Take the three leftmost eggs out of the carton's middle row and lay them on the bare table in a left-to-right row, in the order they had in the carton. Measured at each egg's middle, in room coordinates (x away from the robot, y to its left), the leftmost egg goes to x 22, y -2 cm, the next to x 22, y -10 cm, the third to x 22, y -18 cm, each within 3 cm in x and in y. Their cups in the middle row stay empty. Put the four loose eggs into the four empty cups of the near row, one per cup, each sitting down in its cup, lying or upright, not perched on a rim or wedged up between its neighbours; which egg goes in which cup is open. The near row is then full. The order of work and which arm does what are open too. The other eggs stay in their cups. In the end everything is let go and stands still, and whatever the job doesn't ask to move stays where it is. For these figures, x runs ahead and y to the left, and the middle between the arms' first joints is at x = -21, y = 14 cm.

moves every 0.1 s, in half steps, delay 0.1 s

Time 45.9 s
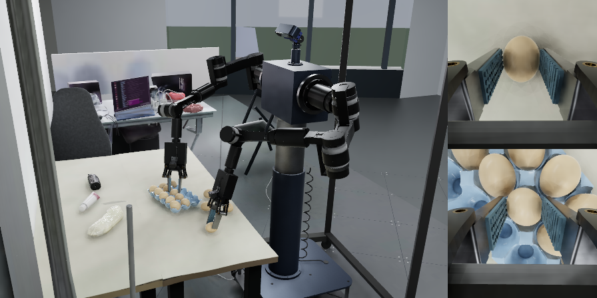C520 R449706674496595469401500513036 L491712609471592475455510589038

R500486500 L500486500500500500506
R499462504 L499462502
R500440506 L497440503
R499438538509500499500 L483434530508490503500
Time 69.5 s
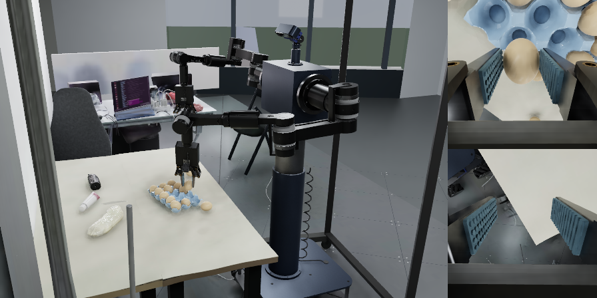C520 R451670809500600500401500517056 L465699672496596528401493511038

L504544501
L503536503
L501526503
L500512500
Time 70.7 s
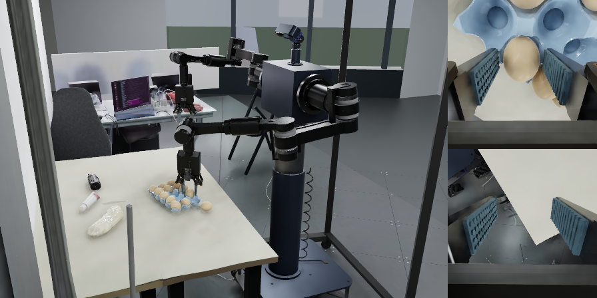C520 R451670809500600500401500517056 L465707672497596528401493510046

L495464466484500503500
L490478439470500506500
L487494419461500507500
L492498440472500507500
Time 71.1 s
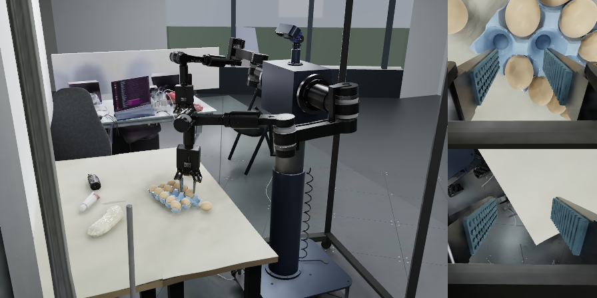C520 R451670809500600500401500517056 L464702659493599509401492511046

L497500467484500503500
L497500484493500502500
hold
hold
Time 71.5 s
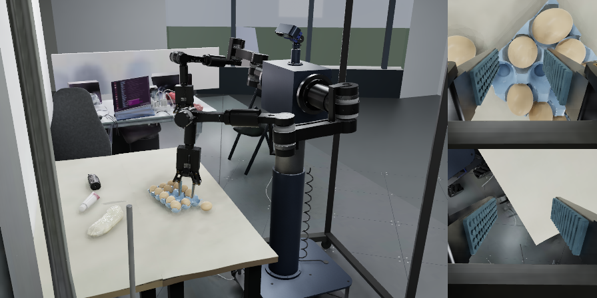C520 R451670809500600500401500517056 L463702656491600502401491512046

hold
hold
L498508499
L495518496
L494526498
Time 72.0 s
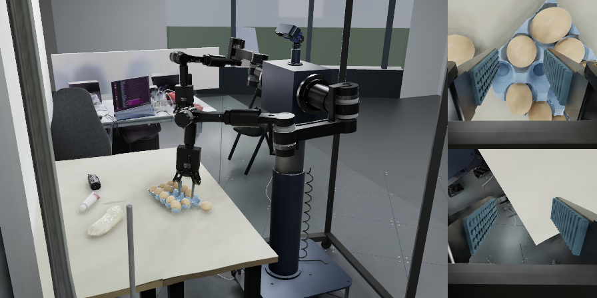C520 R451670809500600500401500517056 L462703654490600501401490511046

L496530499500498500500
L498522499
L498516499
L498508499
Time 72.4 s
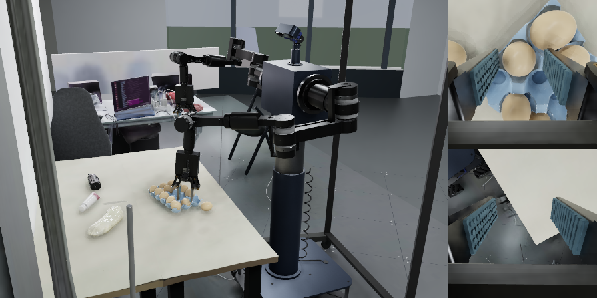C520 R451670809500600500401500517056 L462708654490600501401490510046

hold
hold
hold
L503504503500500500495
L506508506500500500495
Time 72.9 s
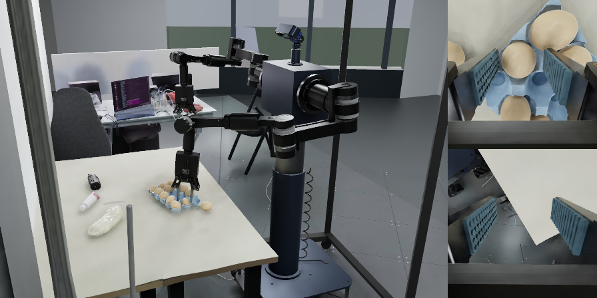C520 R451670809500600500401500517056 L461708654490600501401490511044

L504504501500500500492
L502500501500500500492
L500500500501500498492
L498500499500500500492
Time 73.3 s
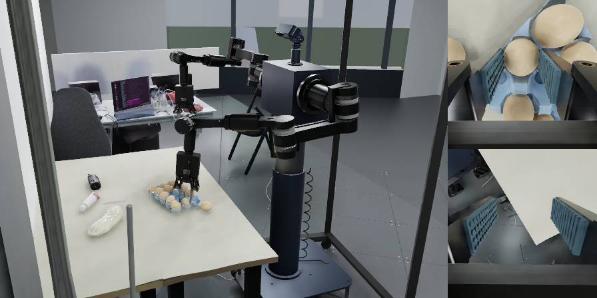C520 R451670809500600500401500517056 L462709655491600502401491511035

L500500500500500500495
L501500498500500500495
L500500500500500500506
hold
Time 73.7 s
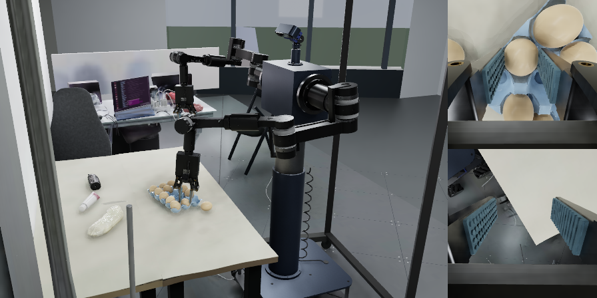C520 R451670809500600500401500517056 L462709655491600501401490511035

hold
L500494500
L500488500
L501462503
L500440506
L500436534511496500500
L503440563519492500500
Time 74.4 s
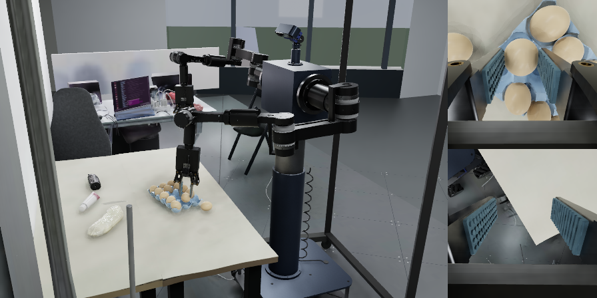C520 R451670809500600500401500517056 L463699659491600505401491509035

L506462596527490501500
L508484620536488500500
L511494629539488499500
L509498629537488498500
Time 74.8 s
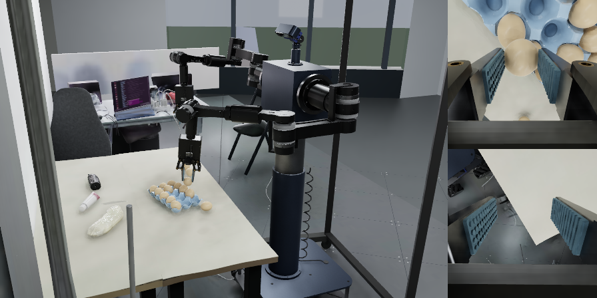C520 R451670809500600500401500517056 L464693682489596528401489498035

L509500629537488497500
L511502629538488495500
L510516625536490494500
L511528623536490494500
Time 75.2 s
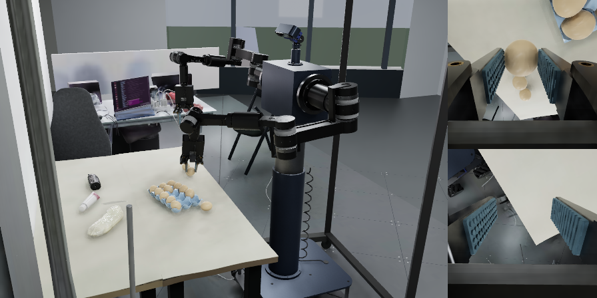C520 R451670809500600500401500517056 L466694710489585552401495487035

L508548590527492495500
L505566557516496497500
L502562529507498498500
L502552511
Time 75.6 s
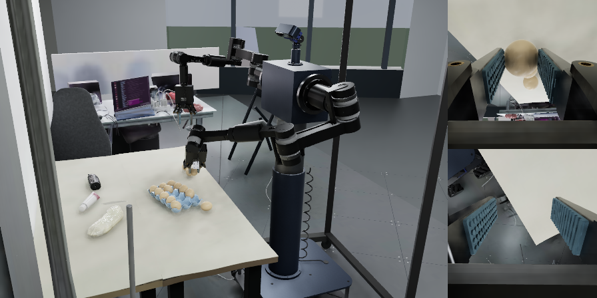C520 R451670809500600500401500517056 L467707724489577563402500482035

L501532503
L501516503
L500506500
hold
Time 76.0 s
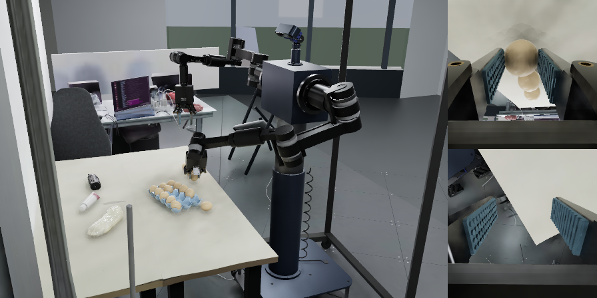C520 R451670809500600500401500517056 L467711724489577563402500482035

hold
hold
L500500500500500500518
L500498500500500500518
L500492500500500500514
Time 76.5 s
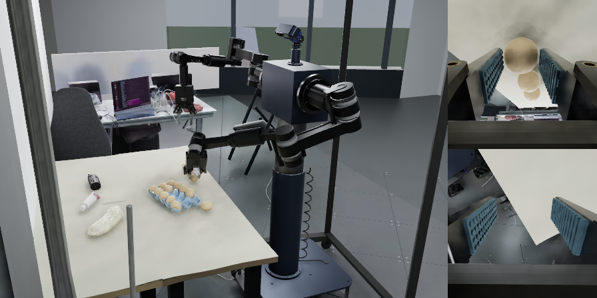C520 R451670809500600500401500517056 L467711724489577563402500482048

L500488500
L502468494499502502500
L502452488497504503500
L509460457485520512500
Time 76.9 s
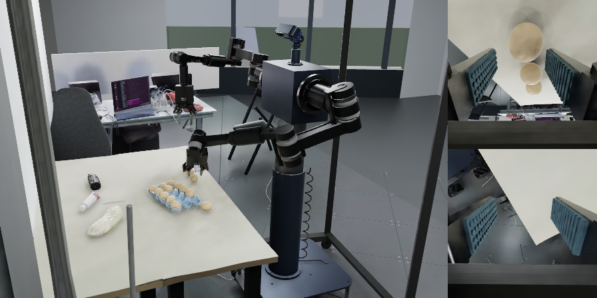C520 R451670809500600500401500517056 L468705723489577563401499484050

L518474428475534521500
L524488404470544525500
L526500386465552528500
L528502382463556525500
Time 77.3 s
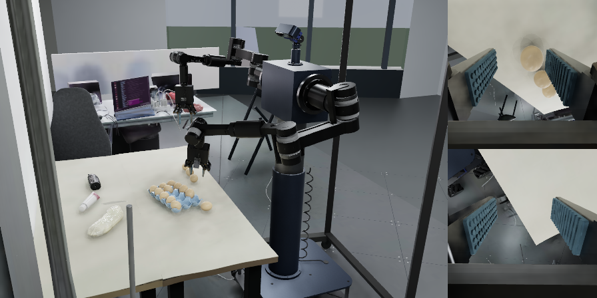C520 R451670809500600500401500517056 L473702704492588548404481519050

L526500380465558521500
L528500381466560517500
L528500382466560513500
L528500382465560509500
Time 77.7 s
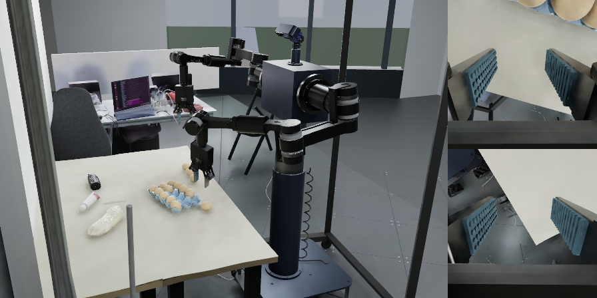C520 R451670809500600500401500517056 L479702679496597526428480566050

L530500383466562507500
L525500396471556502500
L521498406475548499500
L515498442484528498500
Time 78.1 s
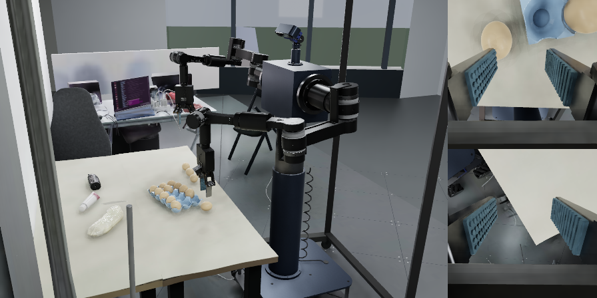C520 R451670809500600500401500517056 L485702656500600504464496593050

L507500475494512500500
L502500490
L501500496
hold
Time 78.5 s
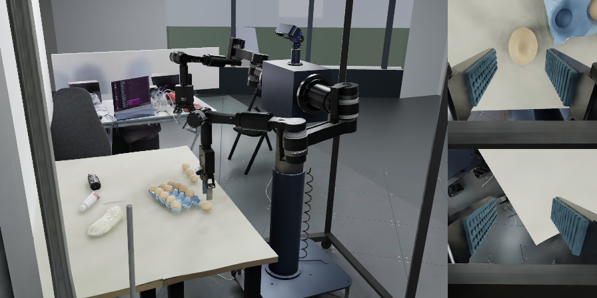C520 R451670809500600500401500517056 L486702653500600501469499595050

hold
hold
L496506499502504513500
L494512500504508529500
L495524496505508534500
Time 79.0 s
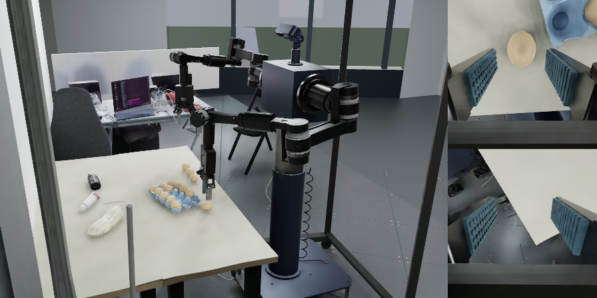C520 R451670809500600500401500517056 L484703653489599503473494596050

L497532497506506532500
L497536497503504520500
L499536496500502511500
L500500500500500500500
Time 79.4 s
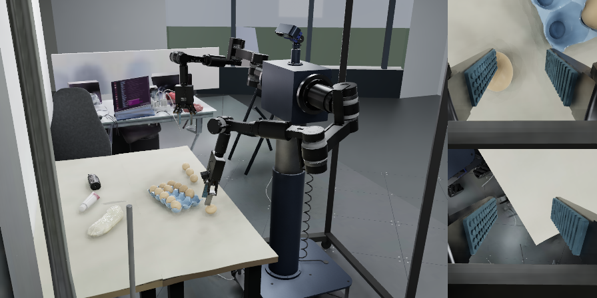C520 R451670809500600500401500517056 L483708652472596506480489597051

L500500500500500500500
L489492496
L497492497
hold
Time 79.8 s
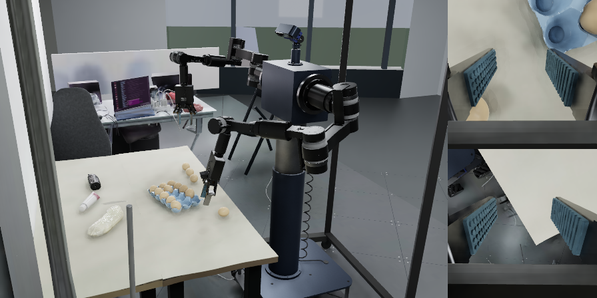C520 R451670809500600500401500517056 L483707652473596505479489597051

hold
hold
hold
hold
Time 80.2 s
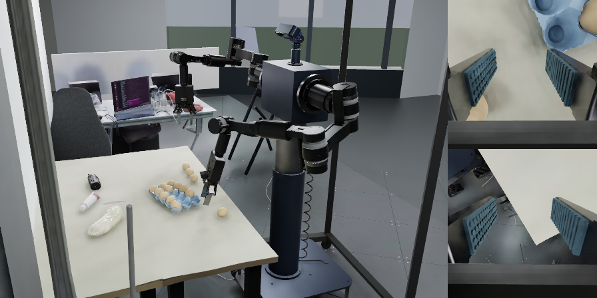C520 R451670809500600500401500517056 L483707652473596505479489597051

L500494500
L500488500
L508478496501494498500
L516472491499490496500
L543480475498474489500
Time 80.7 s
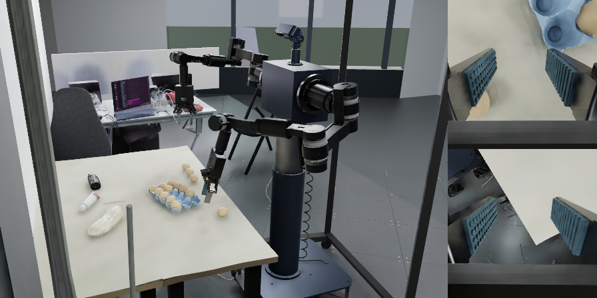C520 R451670809500600500401500517056 L484703651474596504475489596051

L567492462497458484500
L573498458495458483500
L570500459493458485500
L546500474495474490500
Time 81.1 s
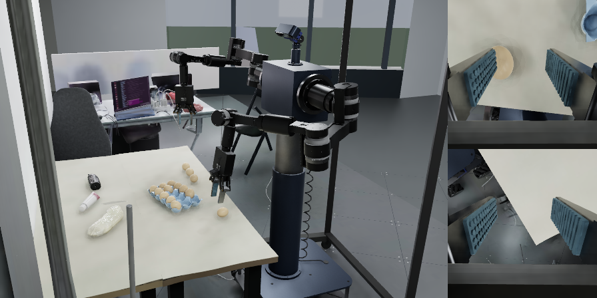C520 R451670809500600500401500517056 L500702643486599494444497583051

L522500487498488495500
L508500495499494497500
hold
hold
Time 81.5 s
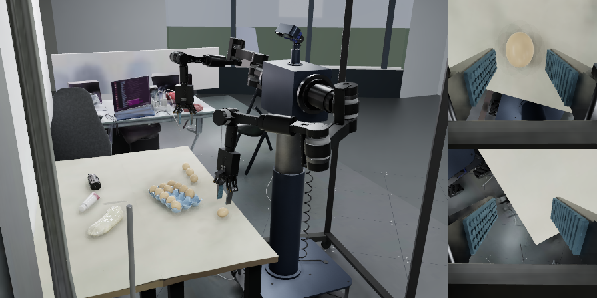C520 R451670809500600500401500517056 L503702641489599493440499580051

hold
L498514495
L495528492
L496538494
L497546497
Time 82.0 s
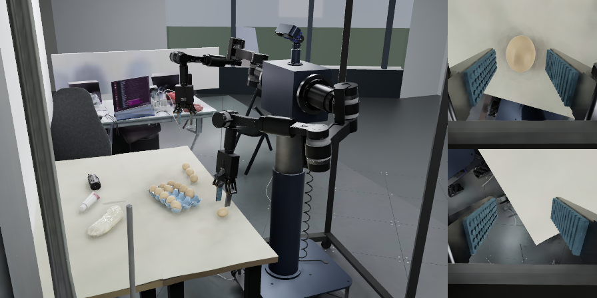C520 R451670809500600500401500517056 L501706639489599492439499580051

L497536497
L498524499
L500512500
L502504501
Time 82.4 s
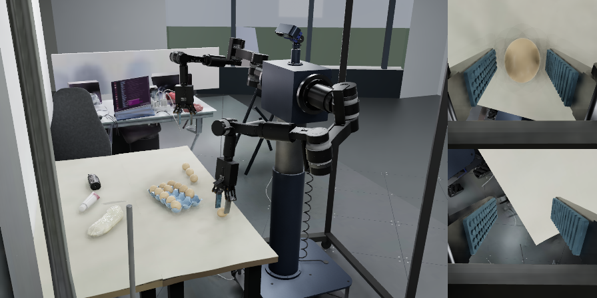C520 R451670809500600500401500517056 L501712639489599492439500579051

hold
hold
L498500499500500500495
L498500499500500500495
L499500502500500500494
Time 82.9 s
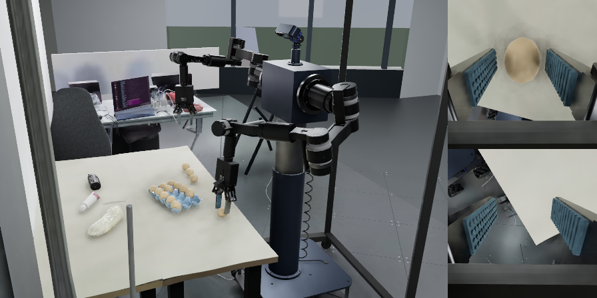C520 R451670809500600500401500517056 L501712639489599492439500580046

L500500500500500500494
L500500500500500500495
L500500500500500500494
L500500500500500500494
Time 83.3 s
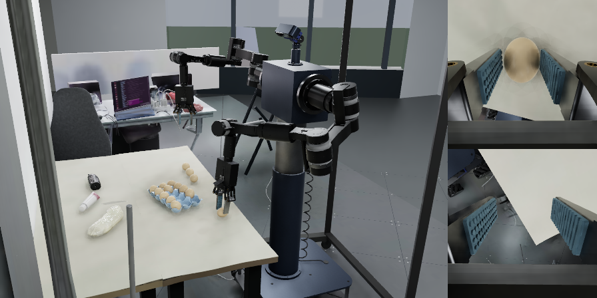C520 R451670809500600500401500517056 L501712639489599492439500580039

L500500500500500500495
L500500500500500500494
L500500500500500500495
L500500500500500500495
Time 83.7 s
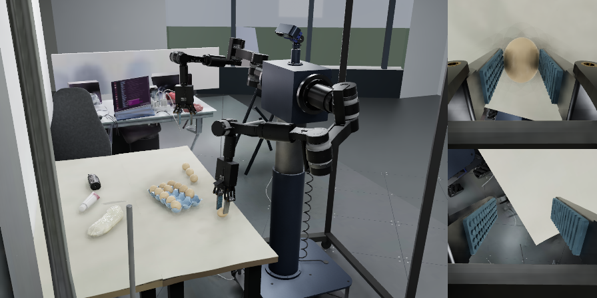C520 R451670809500600500401500517056 L501712639489599492439500580037

L500494500500500500507
L500488500
L499464502
L497444501502498501500
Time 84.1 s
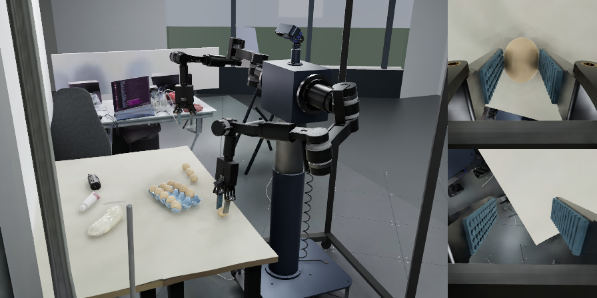C520 R451670809500600500401500517056 L501709640489599492439500580037

L480440514508484501500
L463440527515472499500
L442462543525458496500
L425482556532444494500
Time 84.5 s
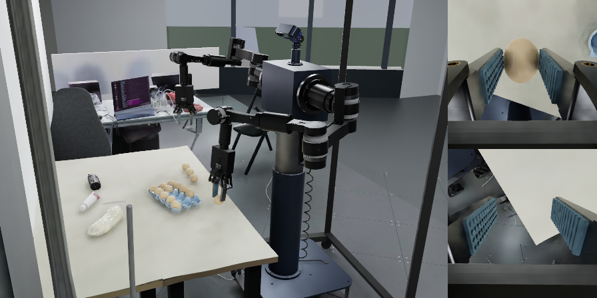C520 R451670809500600500401500517056 L494697645491600502424492564037

L420494562533440491500
L419498566533440486500
L429500555527448484500
L441500551524456485500
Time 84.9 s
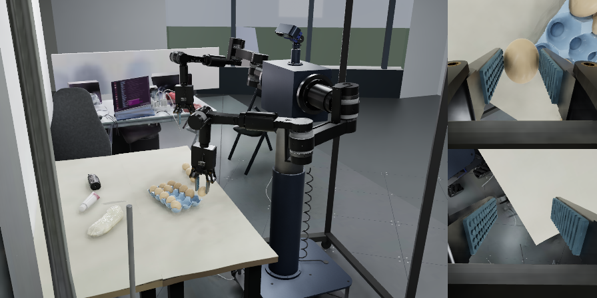C520 R451670809500600500401500517056 L476696657494598522403489523037

L462500533516472491500
L482500519508488496500
L493500508
hold
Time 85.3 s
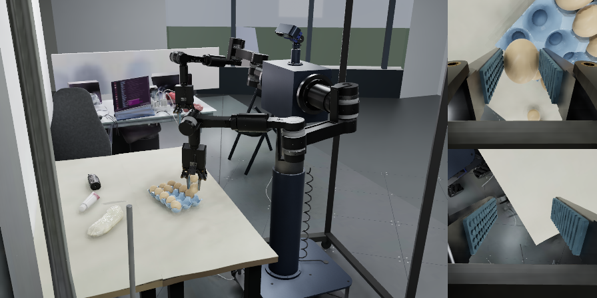C520 R451670809500600500401500517056 L471696661495596528401492509037

hold
hold
L504514501
L506530502
L504542501
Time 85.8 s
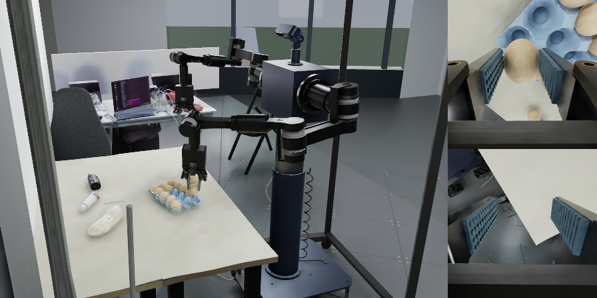C520 R451670809500600500401500517056 L471699662495596529401492509037

L501546503
L501536503
L502528501
L501514498
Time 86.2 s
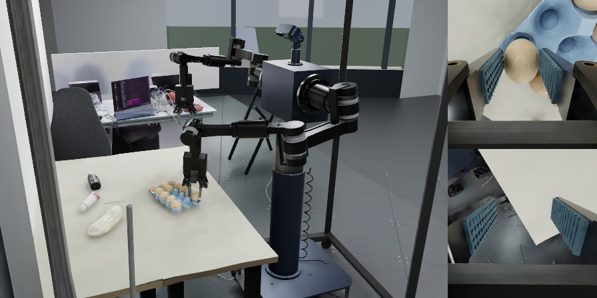C520 R451670809500600500401500517056 L472707662495596529401493508037

hold
hold
hold
L500498500500500500522
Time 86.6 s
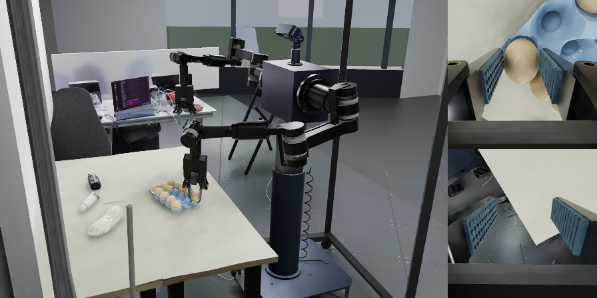C520 R451670809500600500401500517056 L472708662495596529401493508037

L500498500500500500522
L500494500500500500517
L500488500
L501462498
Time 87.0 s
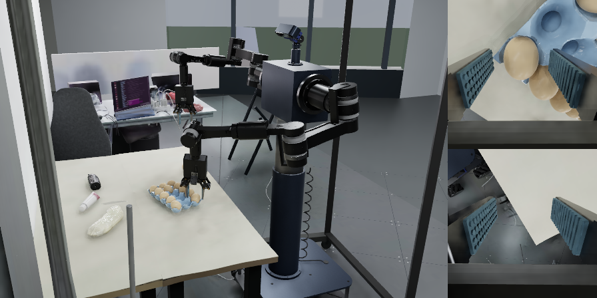C520 R451670809500600500401500517056 L472707662495596529401493508057

L503438497
L520424473494500500500
L539420452490500498500
L560416422488500498500
